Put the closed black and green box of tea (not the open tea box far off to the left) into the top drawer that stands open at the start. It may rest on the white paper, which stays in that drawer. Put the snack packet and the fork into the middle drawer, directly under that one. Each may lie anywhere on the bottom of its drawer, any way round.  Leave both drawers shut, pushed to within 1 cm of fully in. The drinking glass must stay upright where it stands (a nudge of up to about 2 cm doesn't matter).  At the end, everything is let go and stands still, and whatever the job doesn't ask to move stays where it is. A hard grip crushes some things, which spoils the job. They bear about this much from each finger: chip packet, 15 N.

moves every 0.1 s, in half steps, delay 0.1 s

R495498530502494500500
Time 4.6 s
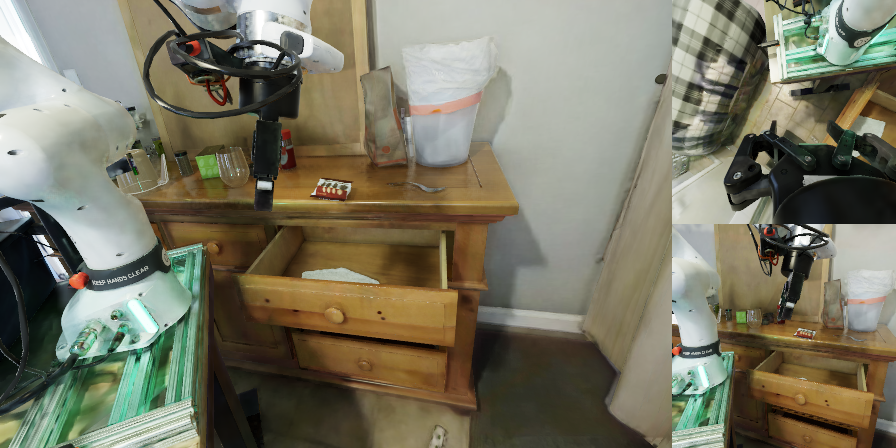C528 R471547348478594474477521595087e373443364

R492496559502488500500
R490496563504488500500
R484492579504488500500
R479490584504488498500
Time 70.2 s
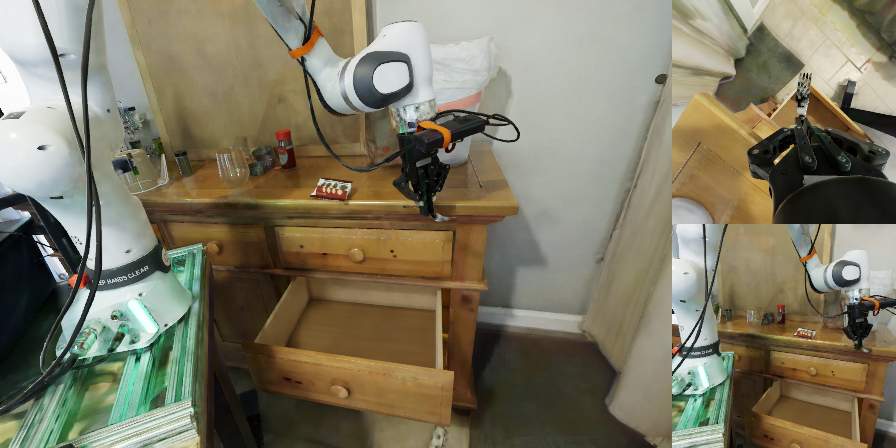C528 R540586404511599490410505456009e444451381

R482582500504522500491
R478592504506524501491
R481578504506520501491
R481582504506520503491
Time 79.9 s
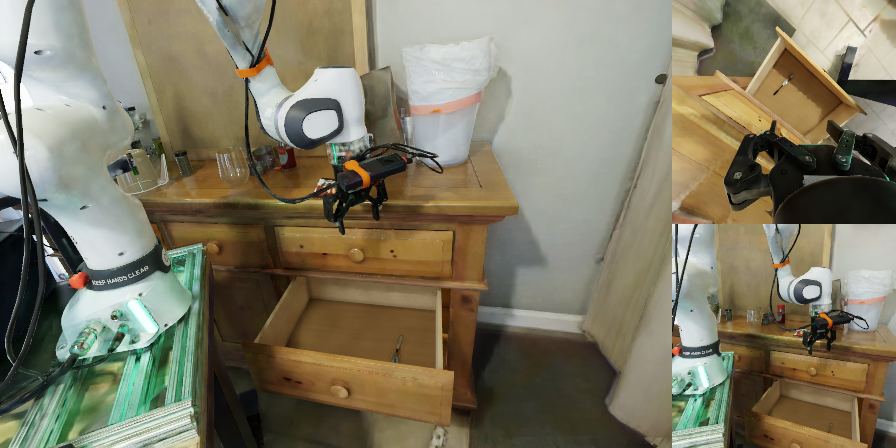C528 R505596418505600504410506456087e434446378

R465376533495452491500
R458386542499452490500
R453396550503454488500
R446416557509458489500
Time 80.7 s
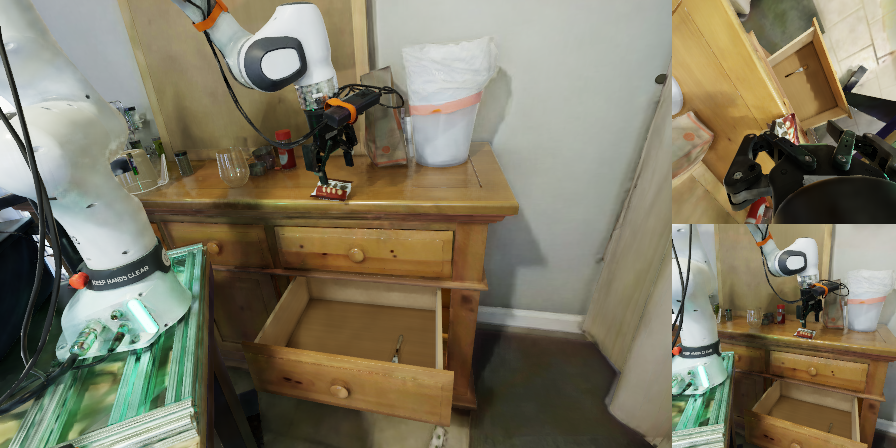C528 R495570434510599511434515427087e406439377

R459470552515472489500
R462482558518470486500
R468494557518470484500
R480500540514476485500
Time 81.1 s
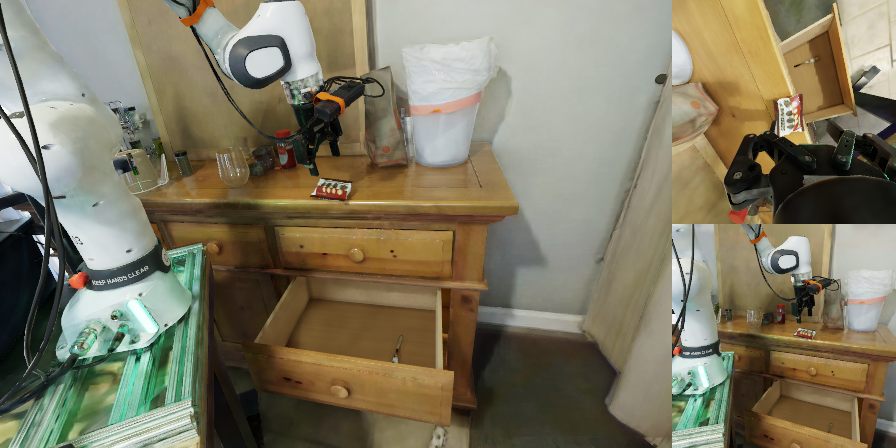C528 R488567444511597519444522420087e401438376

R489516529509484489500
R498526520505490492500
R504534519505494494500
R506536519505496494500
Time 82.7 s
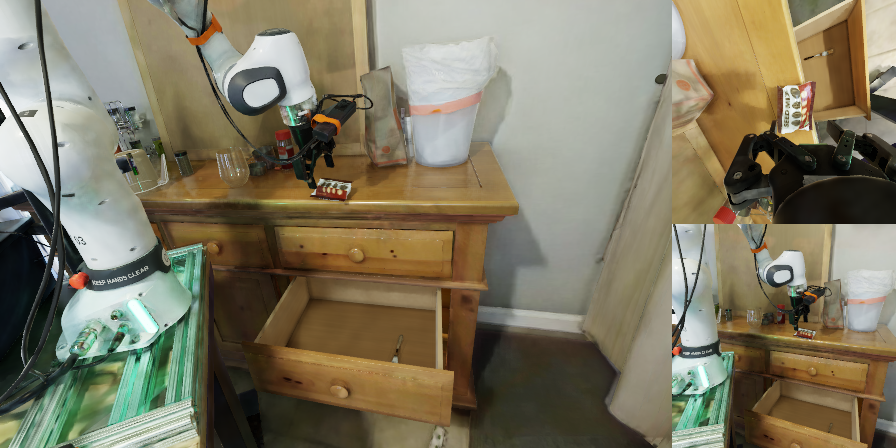C528 R485577451513596524450527418087e410439380

R507500509502496496500
R503500506
R502500504
hold
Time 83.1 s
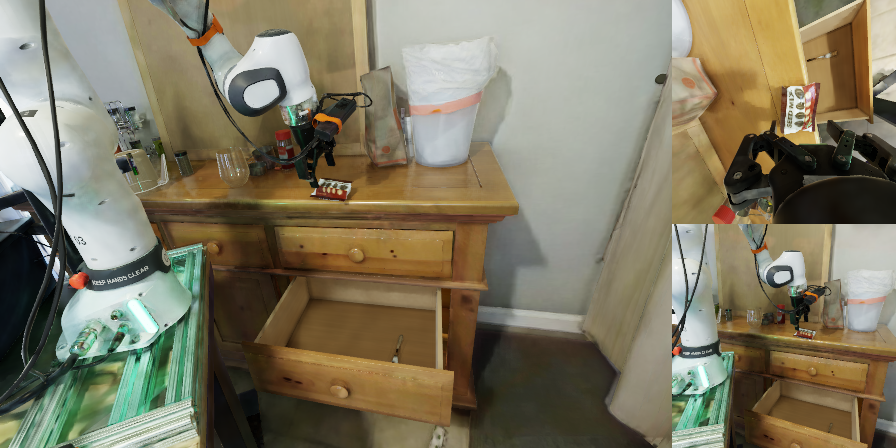C528 R486577452514596525452529417087e411440380

hold
hold
hold
hold
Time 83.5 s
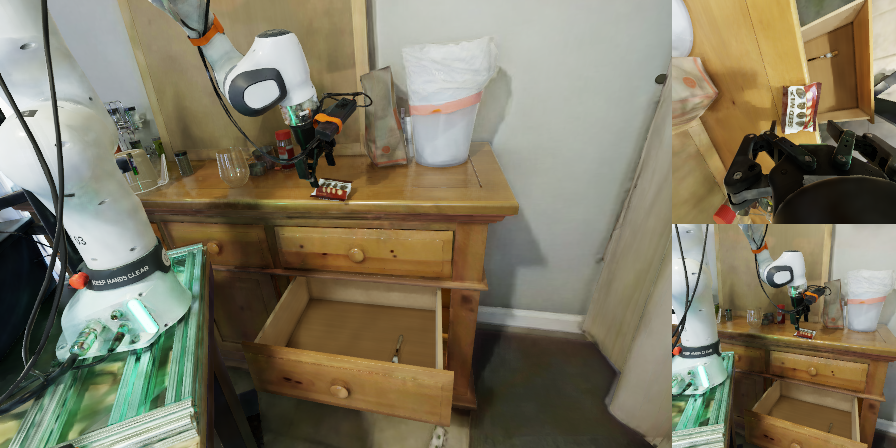C528 R486577452514596526452529417087e411440381

R500504502
R498508504
R499514506
R499518506
R501520506
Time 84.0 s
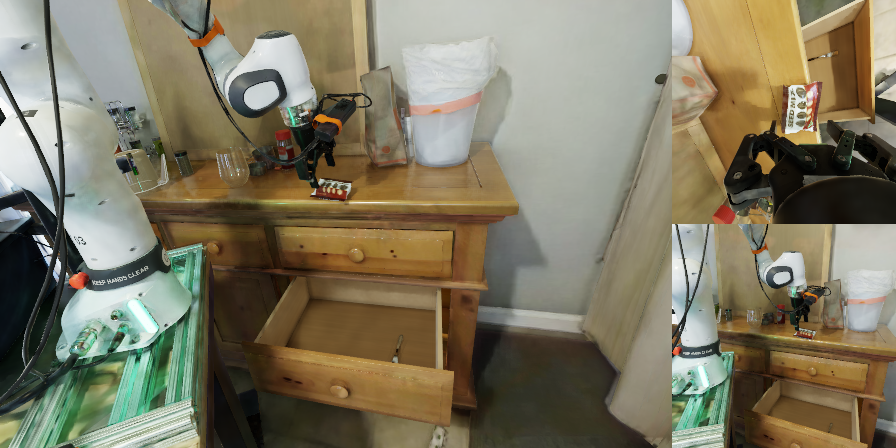C528 R485577453514596526453529417087e412440381

R503522506
R503522506
R503522506
R505520507
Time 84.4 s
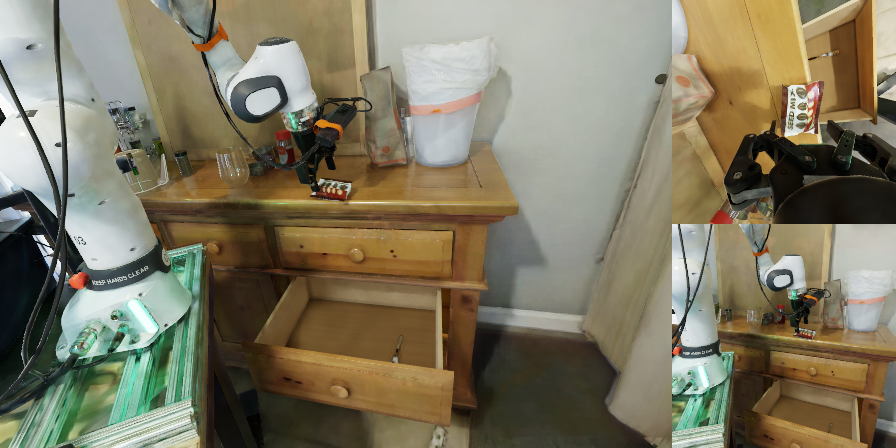C528 R486580453514596526452529417087e415441383

R505520509
R505520507
R503518506
R503518506
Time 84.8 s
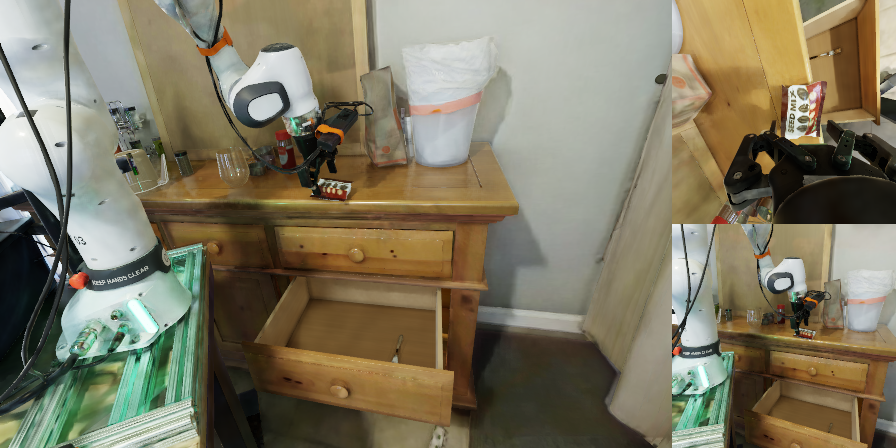C528 R486583454514596526452529418087e419442384

R503516506
R503516506
R504514504
R504514504
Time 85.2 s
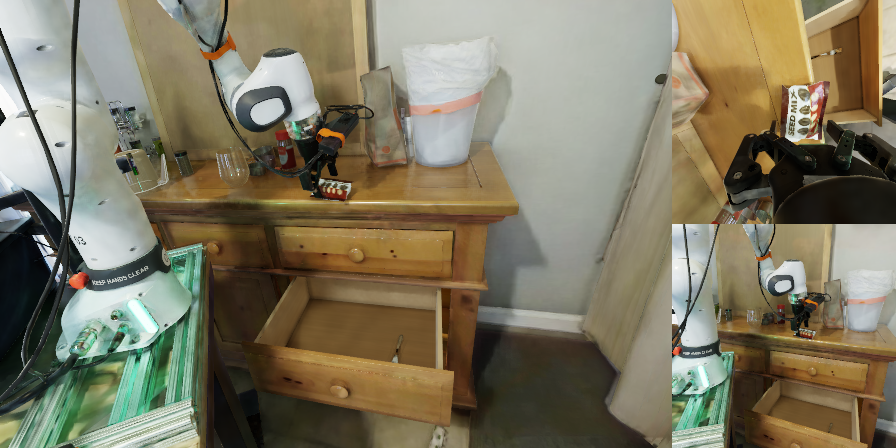C528 R486585455514596526452529417087e421442385

R504514504
R504512504
R502508502
R502504500
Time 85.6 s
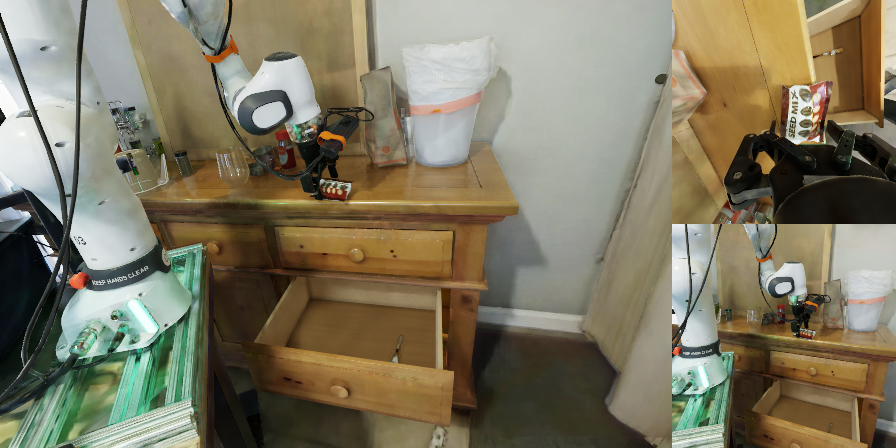C528 R487587455514596526453529417087e423443386

hold
hold
hold
hold
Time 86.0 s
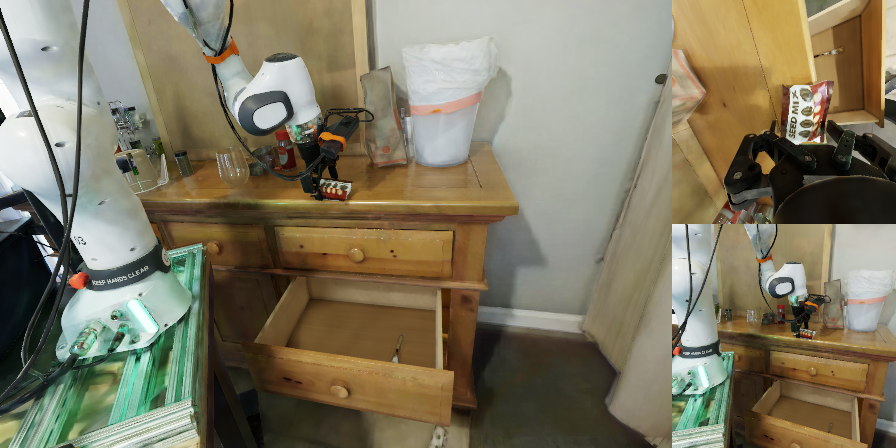C528 R486587456514596526453529417087e423443386

hold
hold
hold
hold
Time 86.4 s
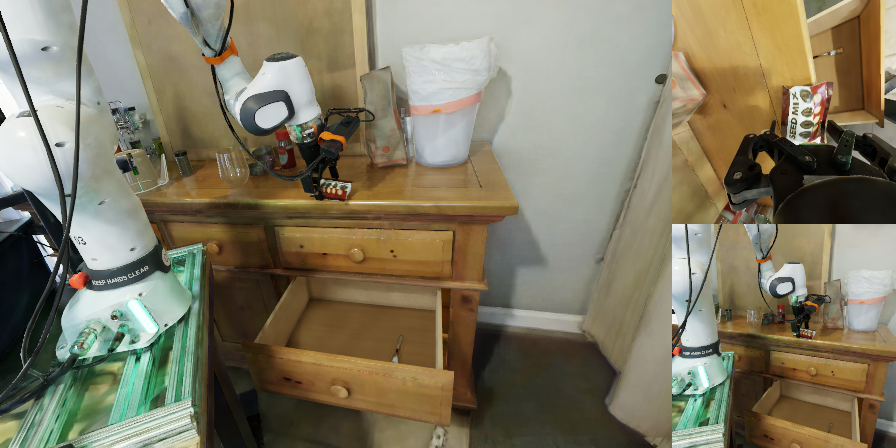C528 R487587455514596525452529417087e423443386

hold
hold
R498500502500500500482
R498500502500500500482
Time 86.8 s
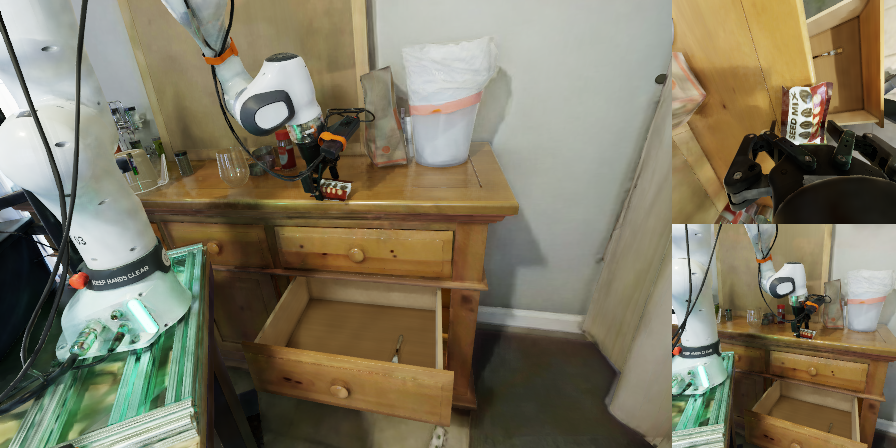C528 R487587455514596525452529417085e423443386

R500500500500500500485
R500500500500500500495
hold
hold
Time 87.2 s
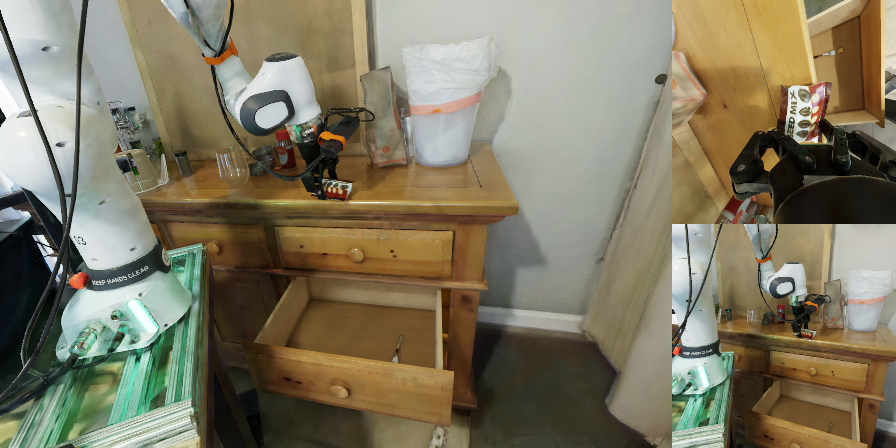C528 R487587456514596526452529417069e423443386

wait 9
R498502498500500500508
R498502498500500500508
R498502498500500500506
hold
hold
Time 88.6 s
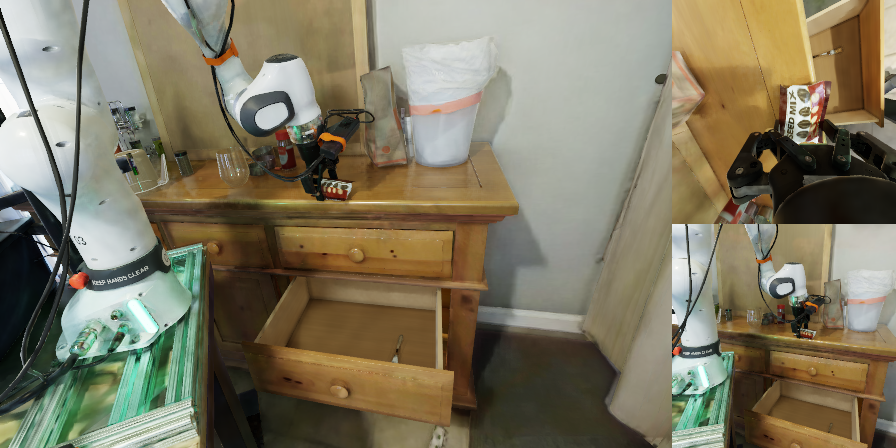C528 R487587455514596525452529417077e424443386

R502496500
R502496500
R502496500
R502496500
R502496500
R502496500
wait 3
R500498500500500500493
R500498500500500500493
hold
hold
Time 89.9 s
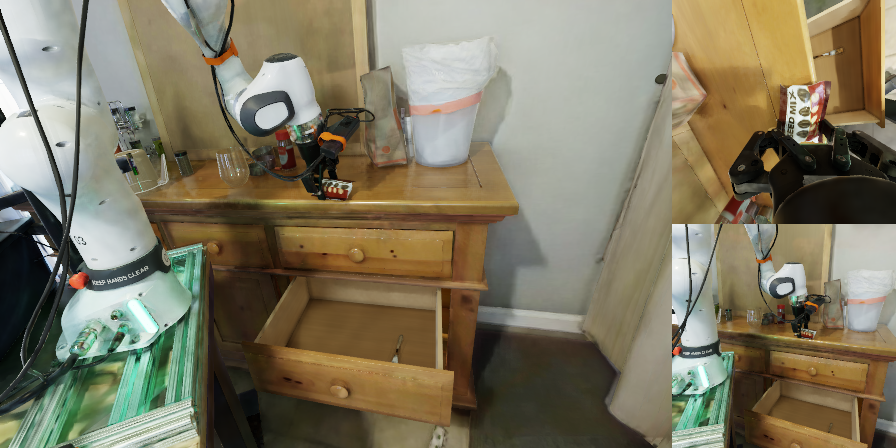C528 R487587455514596526452529417070e423443386

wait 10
R498500500500500500506
R498500500500500500506
hold
hold
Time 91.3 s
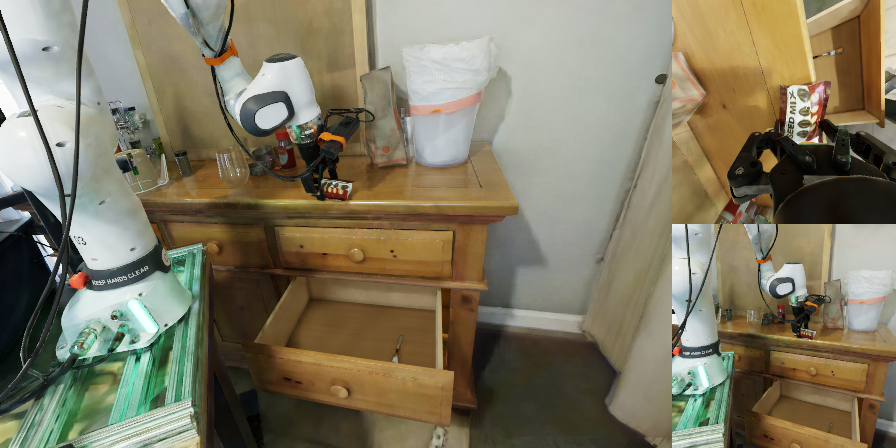C528 R487587455514596526452529417076e423443386

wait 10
R500498502500500500493
R500498502500500500493
R500500500500500500495
hold
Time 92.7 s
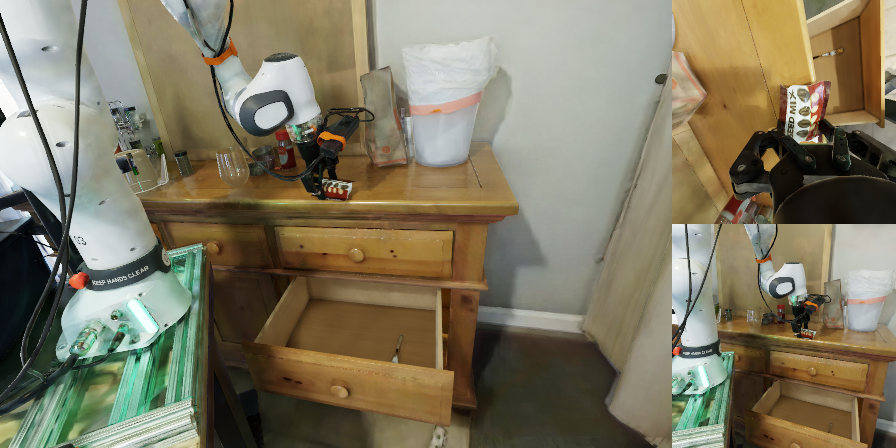C528 R487587455515596526452529417069e423443386

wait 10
R500478500
R500454500
R500418502
R502386502
R502402502
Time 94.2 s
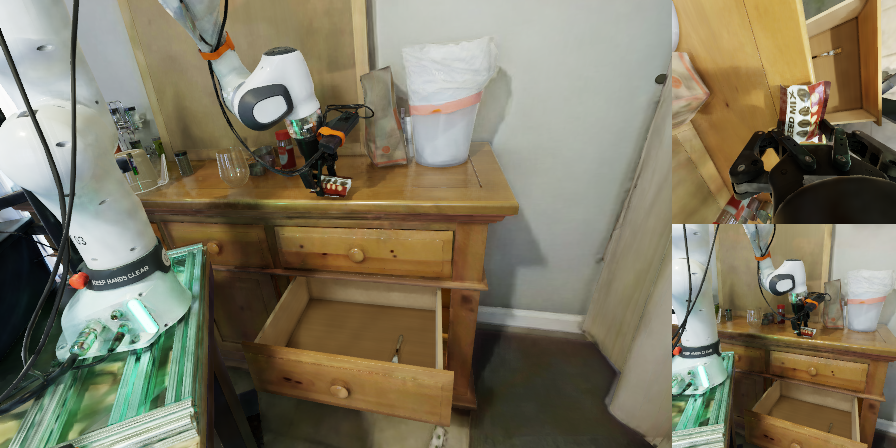C528 R487583455514596525452529417069e419442384

R502430500
R500464498
R498488496
R498500496
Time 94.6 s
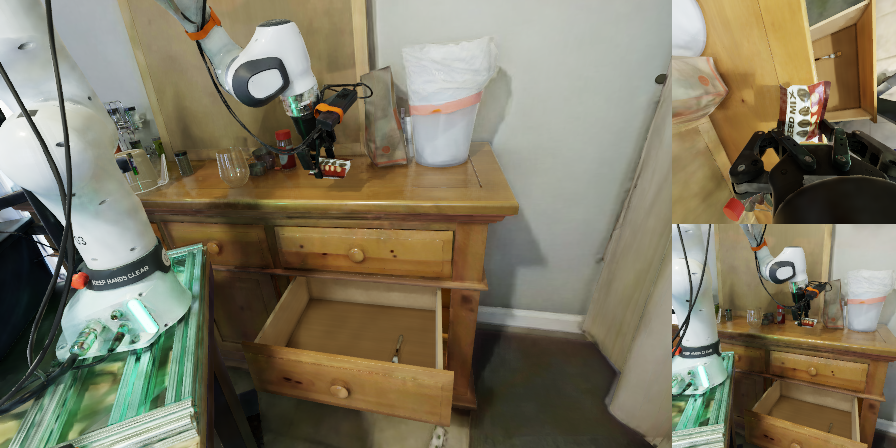C528 R487572456515595526453530417069e410439380

hold
hold
hold
hold
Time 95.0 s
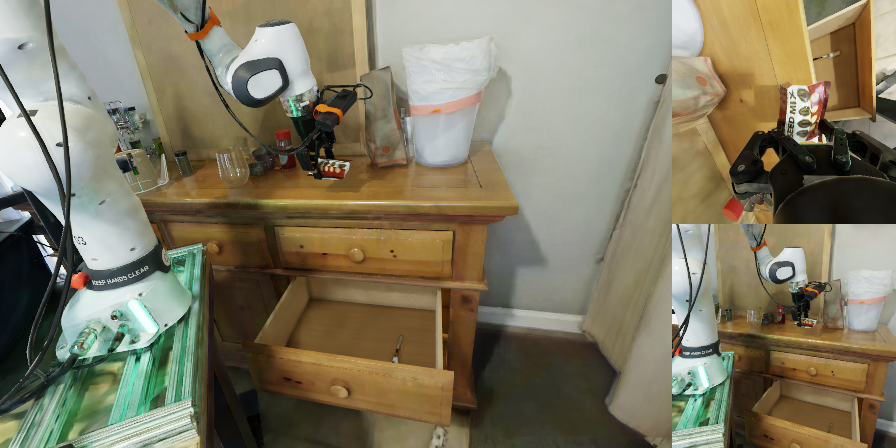C528 R487572455514596525452529417069e410439380

hold
R500496502
R500496502
R500496502
hold
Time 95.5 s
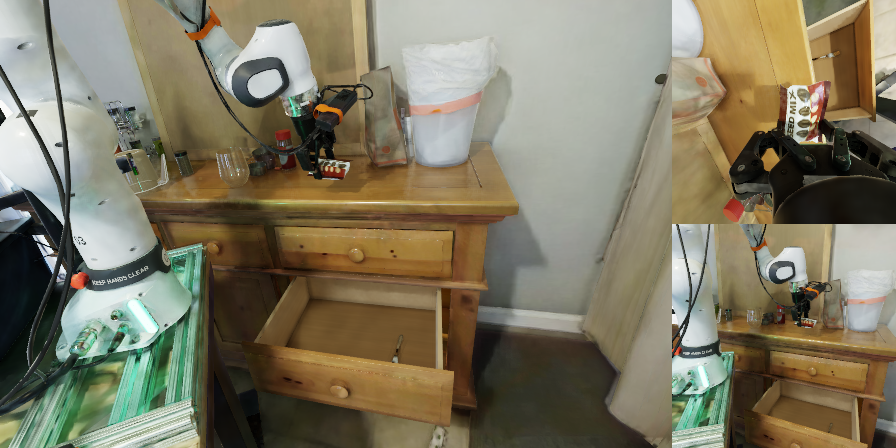C528 R487572455514596525452529417069e410439380

hold
hold
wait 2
R509500475496510504500
R517498449493520505500
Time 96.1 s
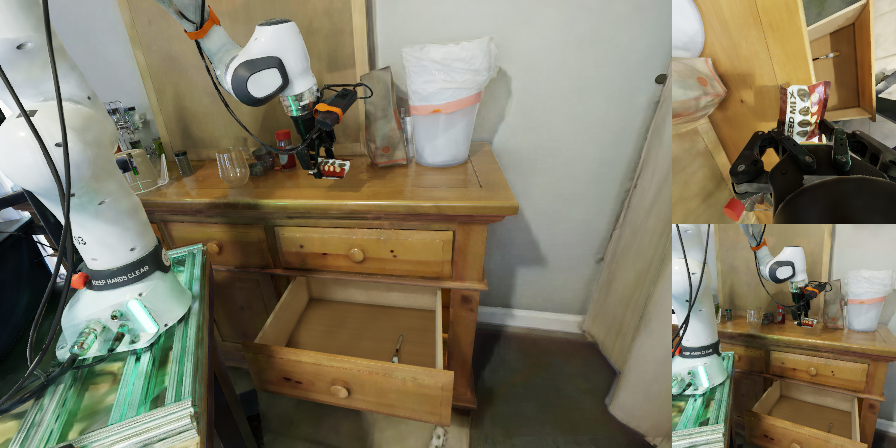C528 R487572455514596525451529418069e409439380

R526500422489528509500
R532502407487530509500
R529504410487528507500
R529512408487530507500
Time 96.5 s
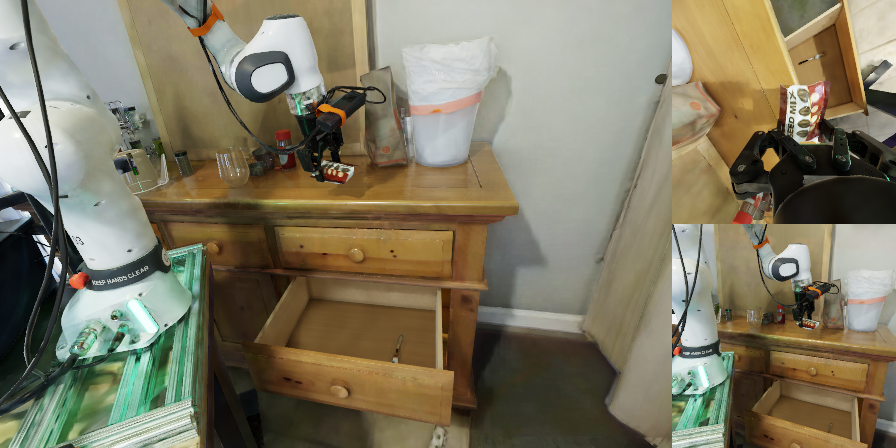C528 R490572446512597520439523424069e408439378

R528520406485532509500
R525522412487528509500
R527534414485532509500
R527546416485534511500
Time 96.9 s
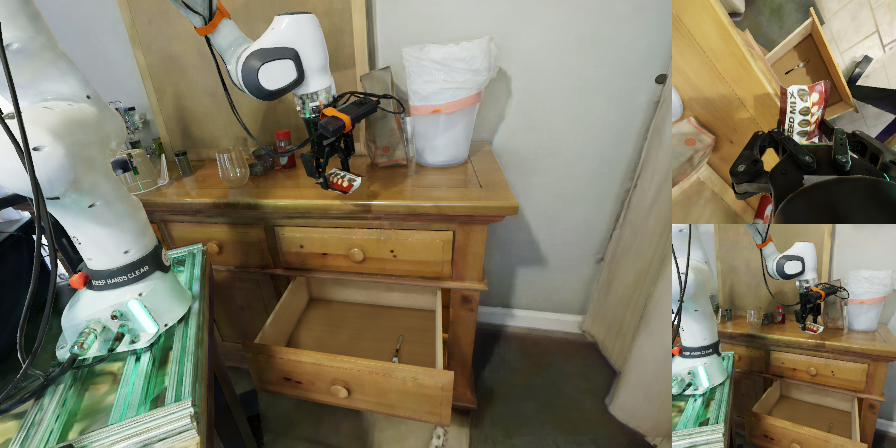C528 R494574433510599513426516435069e409439377

R520544440487526507500
R517564455493526507500
R515580467499530506500
R516574478502526504500
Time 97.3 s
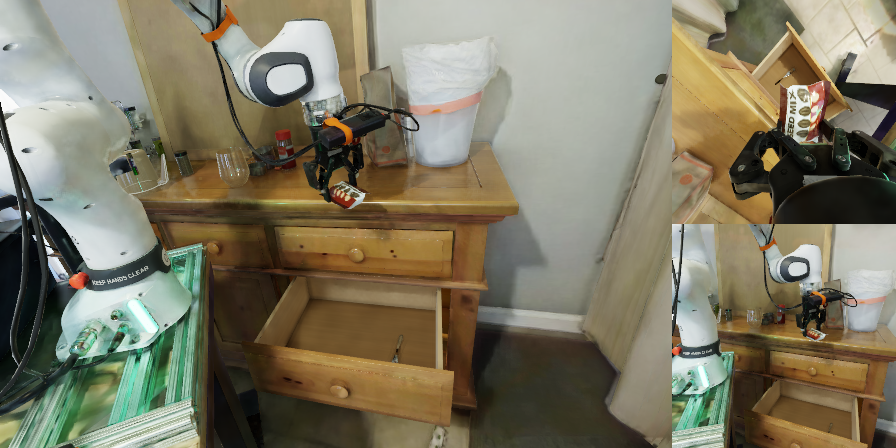C528 R496579424506600506416509447069e413439377

R516588485502526502500
R511600491504526502500
R510584499502520500500
R508592501504522500500
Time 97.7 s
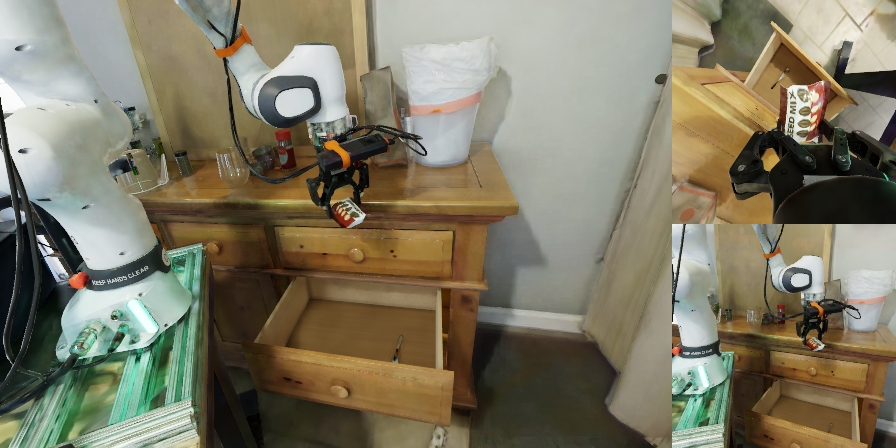C528 R497589421504600506408506461069e423442378

R508598501504524500500
R510576503504518500500
R508586505504520500500
R509592507504522500500
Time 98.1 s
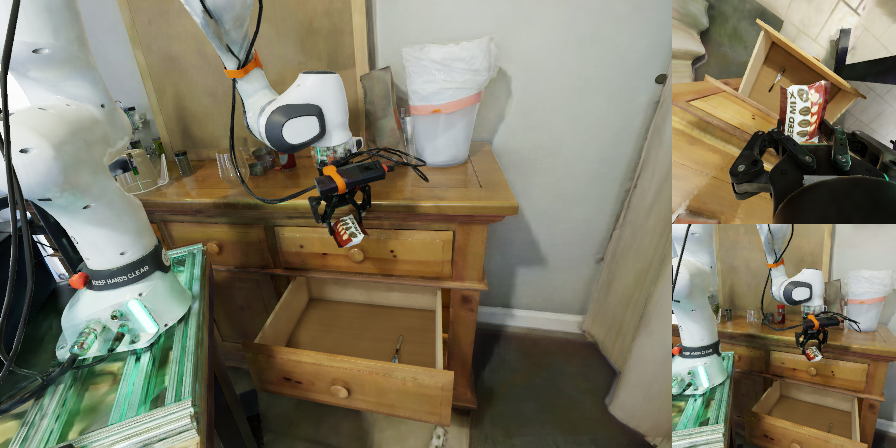C528 R496600420503600507404505473069e433446379

R507606509504526500500
R505616509504528502500
R505622507504530502500
R506624505504530502500
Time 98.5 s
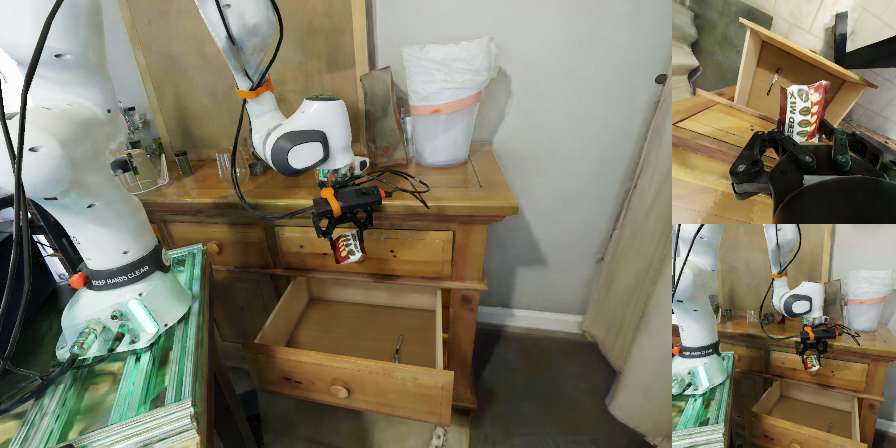C528 R496611420503600509401504488069e444452383

R508624503504530502500
R506622503504530502500
R506622501504532502500
R506622501502532500500
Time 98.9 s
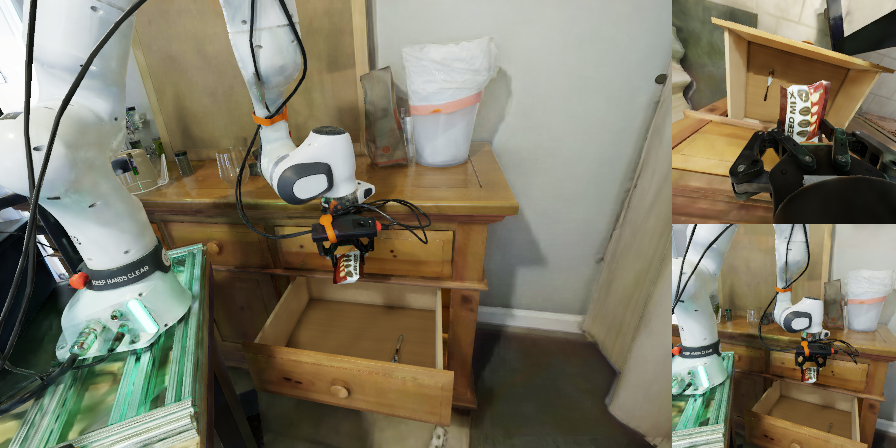C528 R496628420501599511400500507069e458464387

R506622501502532500500
R504622498502532500500
R504624498502532500500
R504624498502530500500
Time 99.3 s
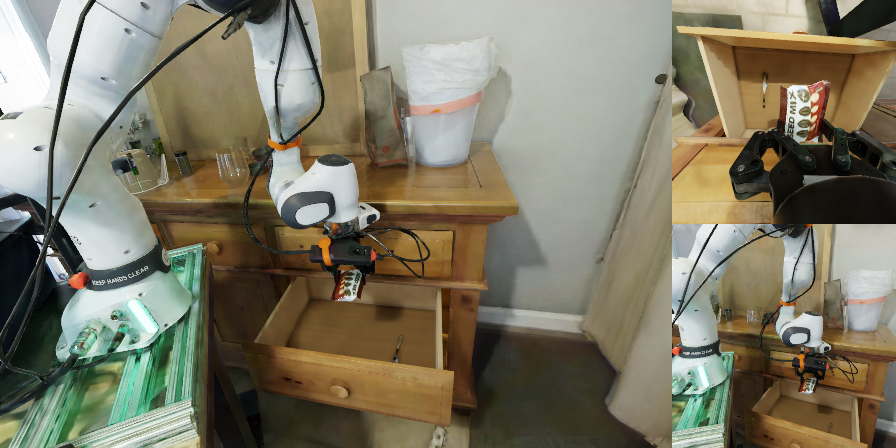C528 R496642420500599513403497524069e467477390

R504626500500520500500
R504626500498508498500
R504602500
R504604500494498495500
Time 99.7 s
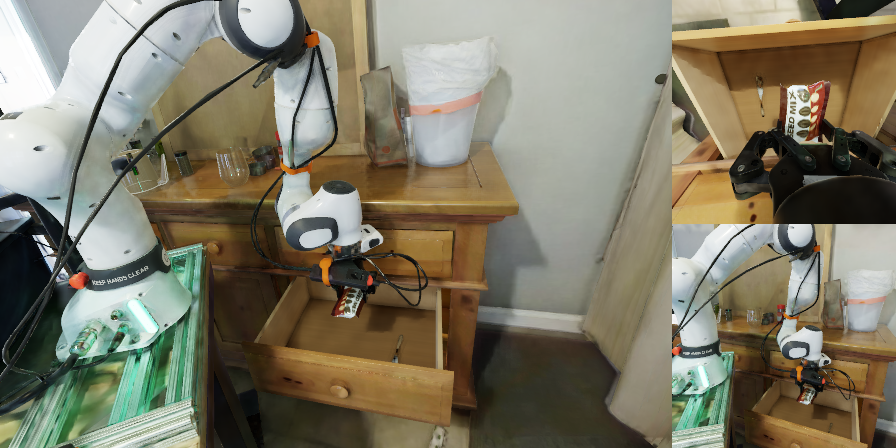C528 R496655421499599513405495532069e473489392

R504606498493496493500
R504592496493494493500
R502600496493494493500
R503608494491492493500
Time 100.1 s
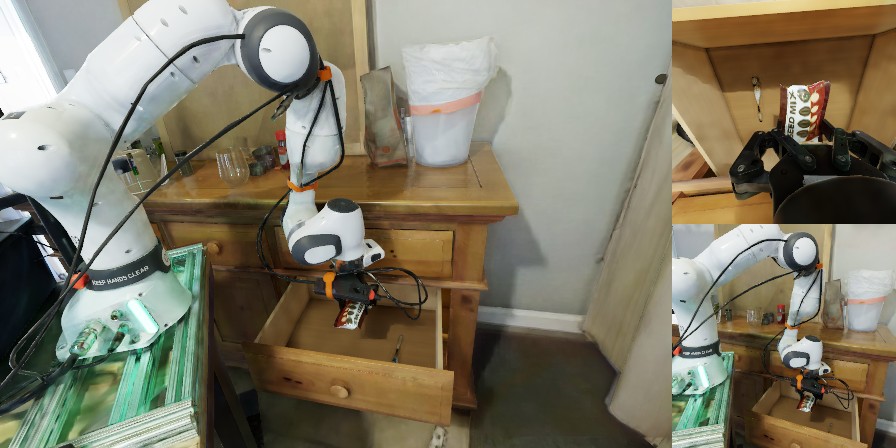C528 R496666422499599512405495532069e476500395

R503594492493494493500
R503602492491492493500
R501608492491492493500
R503592490491492493500
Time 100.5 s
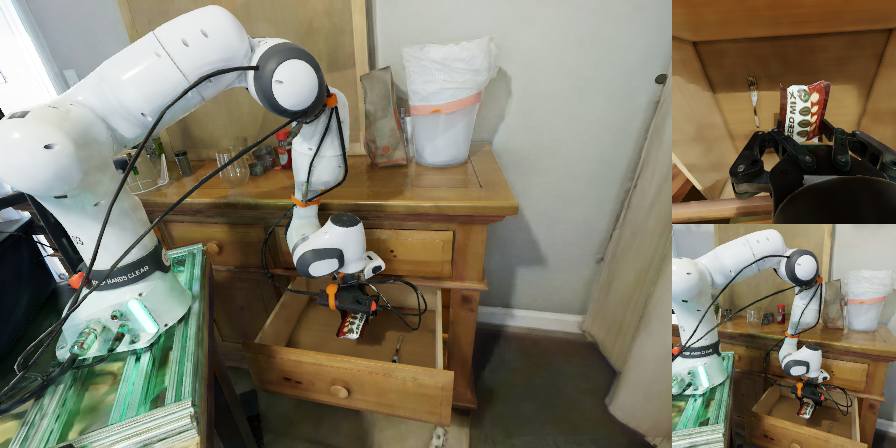C528 R496677423499599510405496531069e476510399

R501598490491492493500
R501598490490492495500
R499586488492492495500
R497582486492492495500
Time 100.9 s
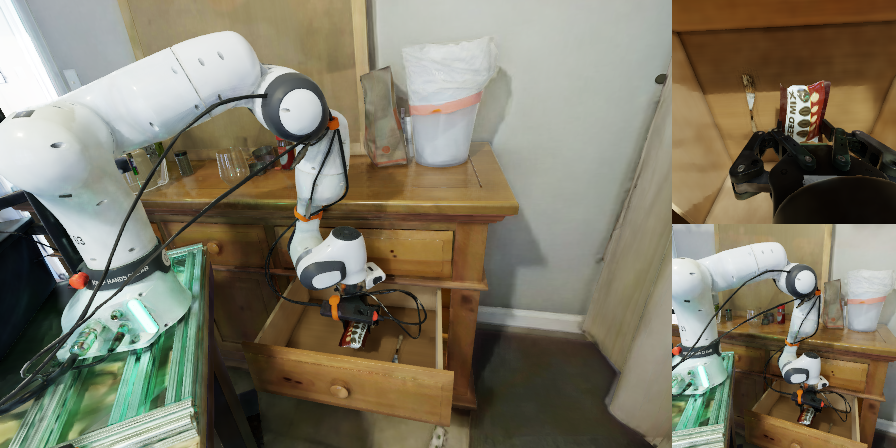C528 R497688425500600509405497530069e475520402

R498576484492494497500
R498570484490492497500
R496564483490492497500
R496552483490492497500
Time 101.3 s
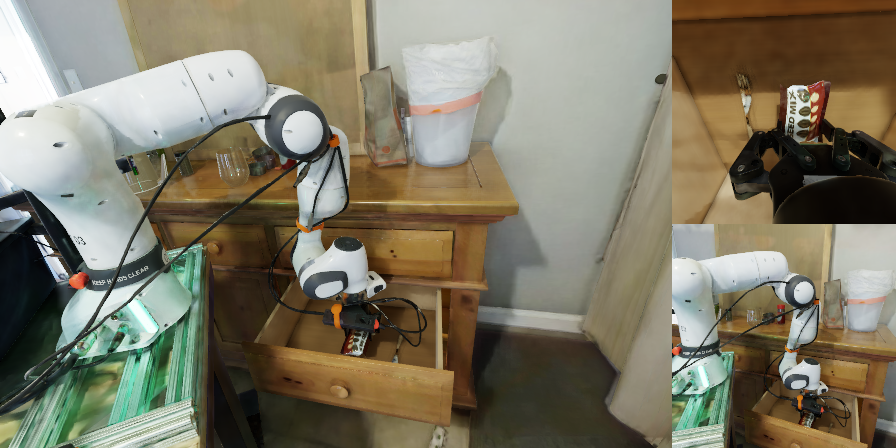C528 R497696425500600507404498529069e474528404

R494548483492494497500
R494544481492494497500
R494542479492494497500
R492542479492492497500
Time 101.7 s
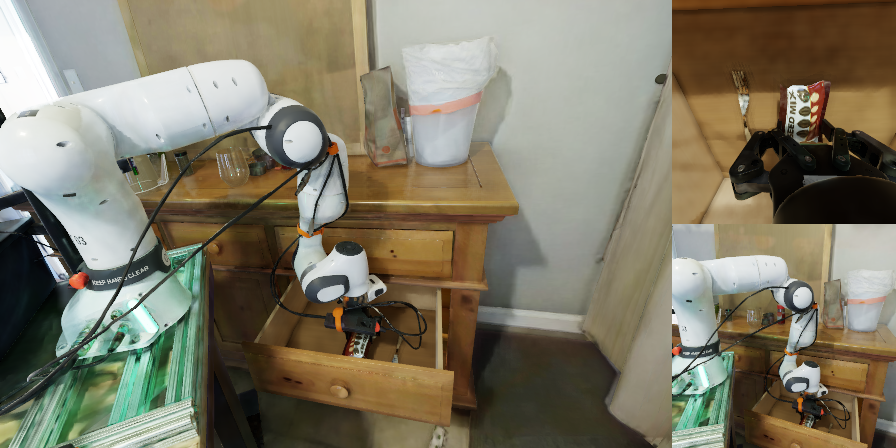C528 R497699426500600507404498529069e473532405

R490542479492492497500
R490538479492492497500
R490532479492492497500
R490528479492494497500
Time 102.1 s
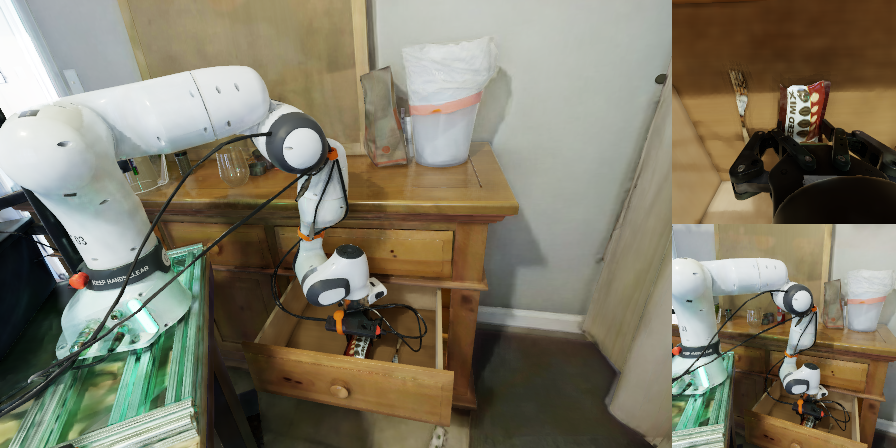C528 R498702426500600507404498528069e473535405

R490524477492494497500
R490522477492494497500
R490520477492494497500
R490518481494494497500
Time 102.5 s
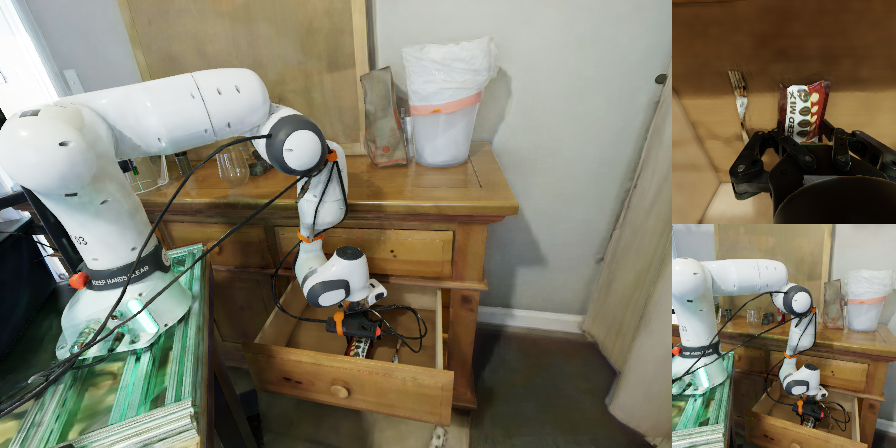C528 R497704425500600505404499527069e472536406

R493512489
R498506496
hold
hold
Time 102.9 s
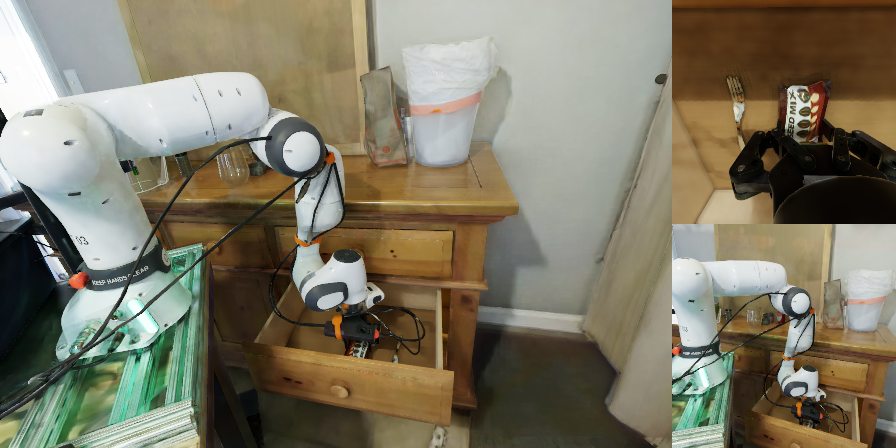C528 R496705423500600503403500525069e471537407

hold
hold
hold
hold
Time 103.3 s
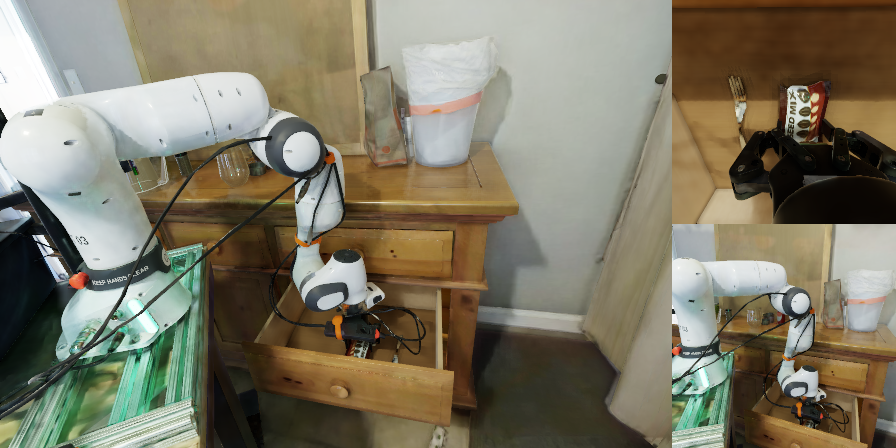C528 R497705423501600503403500525069e471538407

hold
hold
R498500500500500500518
R498500500500500500518
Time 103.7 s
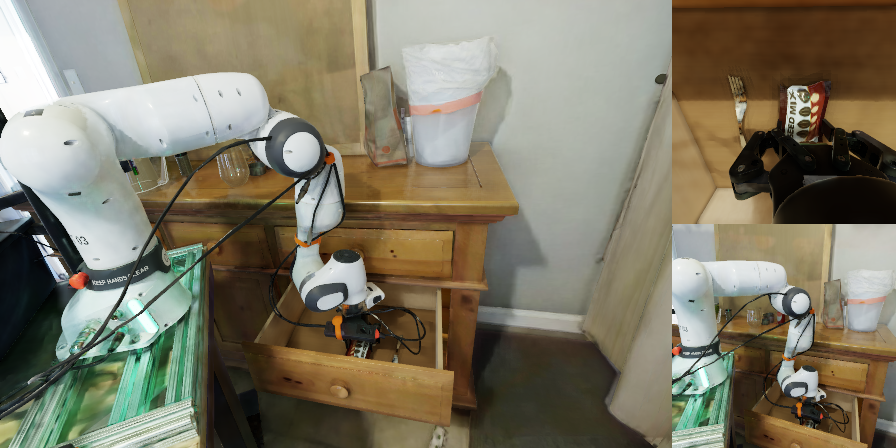C528 R497705423502600503403501525071e471538407

R498500500500500502515
R498498500500500502505
hold
hold
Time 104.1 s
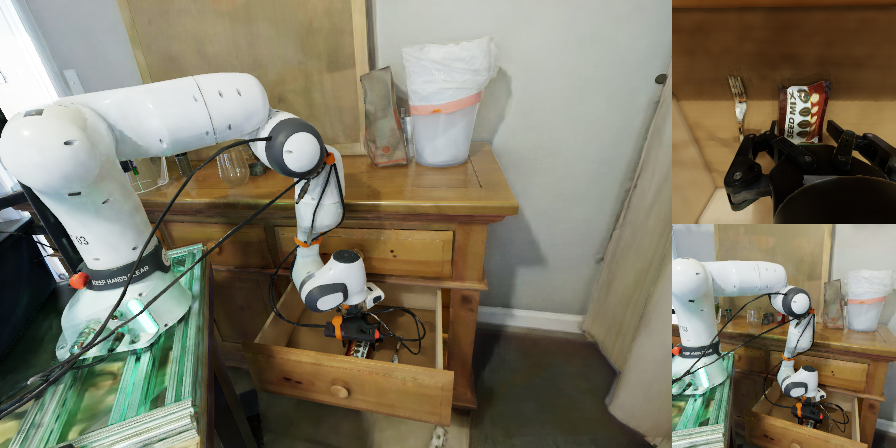C528 R497705423502600503403501526087e471537407

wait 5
R498478500502500504500
R498456496503502506500
R499424494507502509500
R495398489509500513500
R493378485509498515500
R490366483508496517500
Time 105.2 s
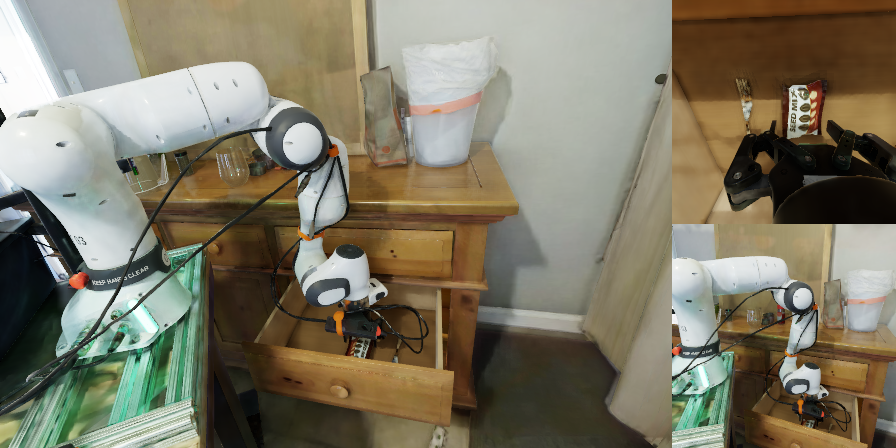C528 R498698423499600506404498529087e474531403

R486358482510496517500
R482356484510496519500
R478356480510496519500
R480356476510496517500
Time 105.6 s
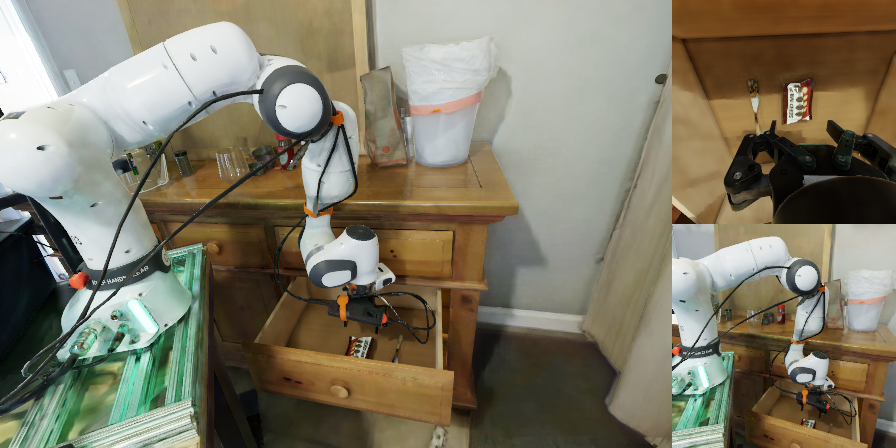C528 R499681421492599511406489531087e478514393

R482366462510494517500
R481376450511494515500
R483400430509494513500
R484418416507494509500
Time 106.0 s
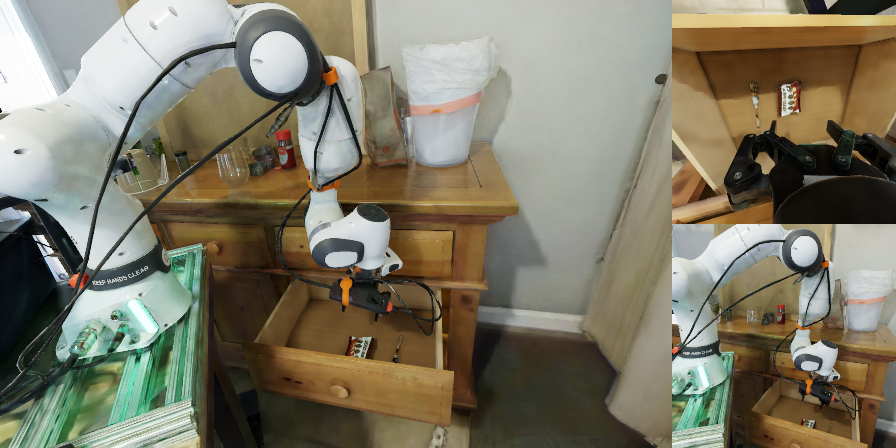C528 R499664416484597516407480531087e479498381

R485444430505492507500
R487460428506492505500
R489472427506492505500
R491478431504492502500
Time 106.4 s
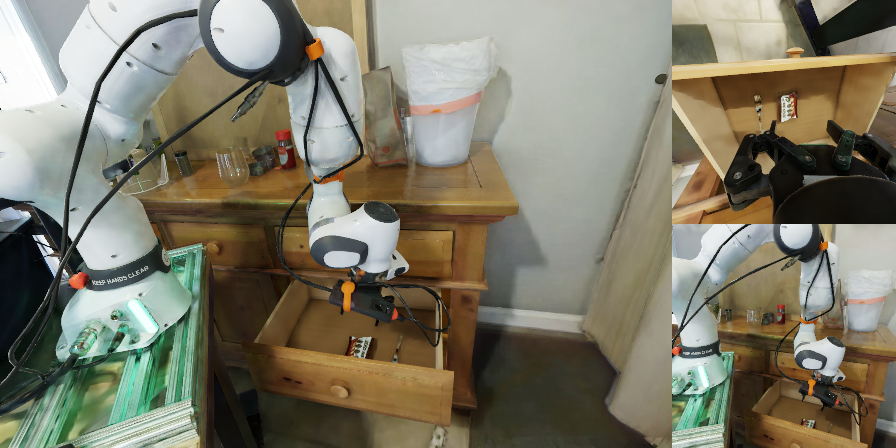C528 R498657404480596519408475531087e477490368

R494478423504492502500
R496478417504492502500e482480422
R498478419506492503500e480482424
R501478414506492503500
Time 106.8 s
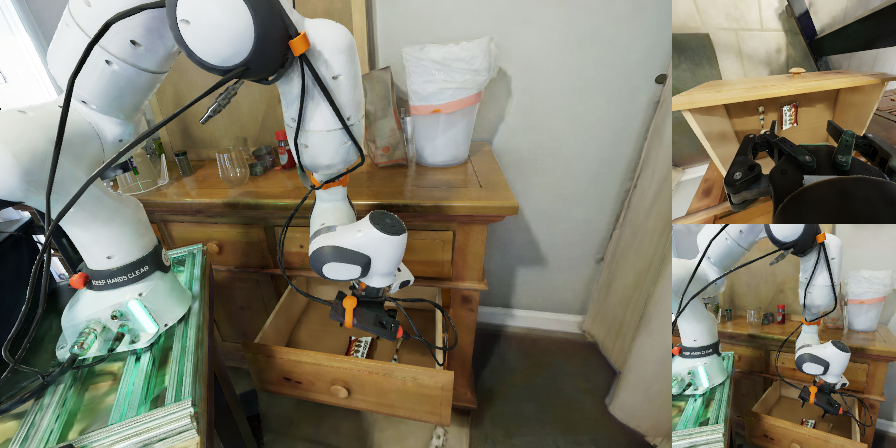C528 R498656392478595520408473529087e476489358

R501480412506494505500
R501482410506492505500
R505498414508492503500
R513514415510494503500
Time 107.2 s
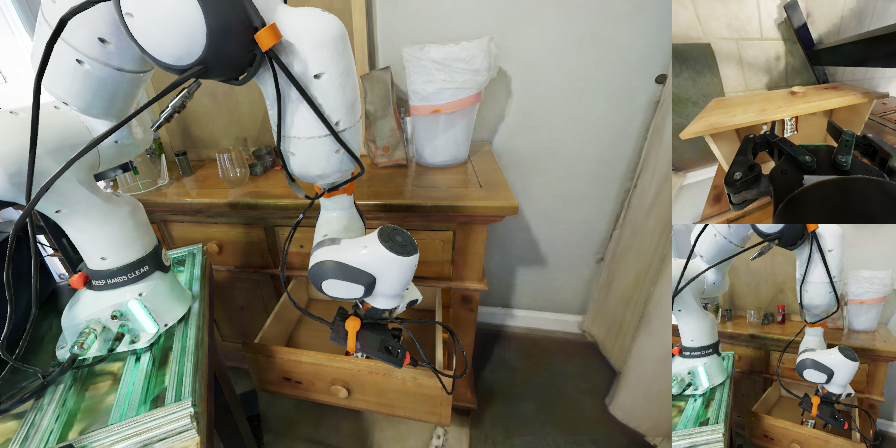C528 R498654376475594523409469528087e473488346

R514528423510494503500
R520554444516498500500
R522576462522500498500
R522596484526502499500
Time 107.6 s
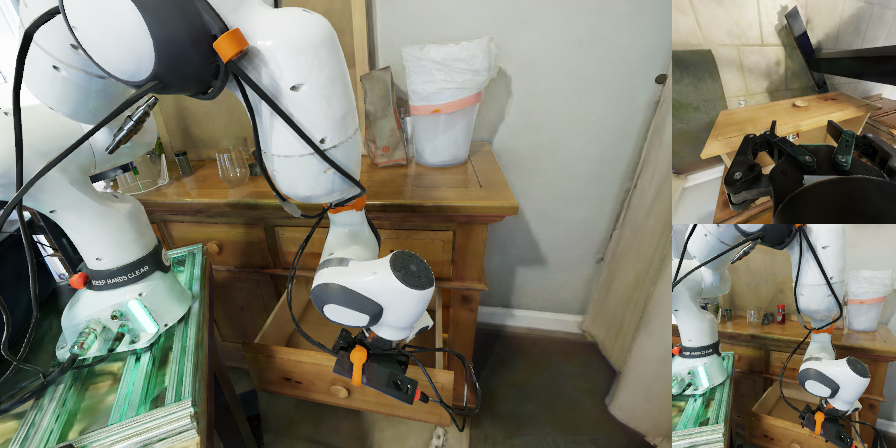C528 R498657365474592528410466527087e470492336

R524608496526504497500
R527614507526504497500
R529614513524504496500
R529610515524504496500
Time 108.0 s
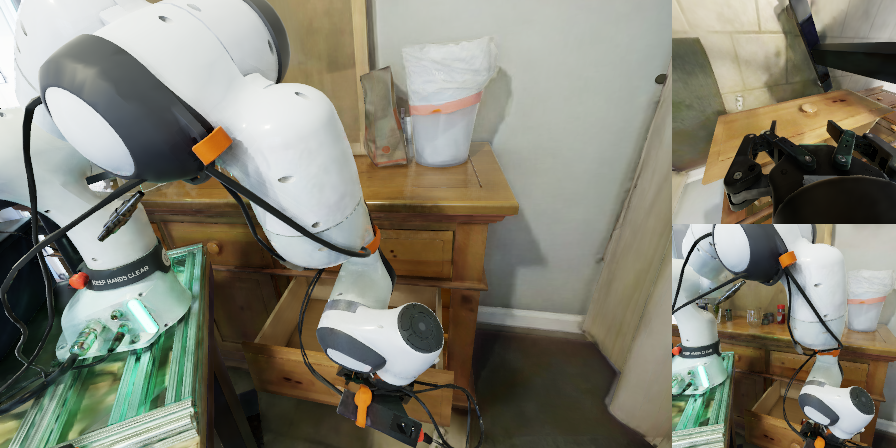C528 R499669363475589539411463526087e469505327

R529608513522504496500
R532602521522506496500
R533600529522506496500
R534574544519504496500
